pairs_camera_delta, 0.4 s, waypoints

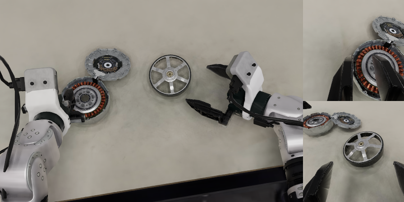R 96 -31 720, -83 -34 45, 53 -74 41, 83. L -164 -15 703, 2 -49 87, 99 -9 -7, 23. Camera 692, 0 -43 -90

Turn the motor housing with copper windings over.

L: position x=-9 y=+1 z=+4 rotation rx=-6.1 ry=-7.2 rz=-3.1 grip=-1
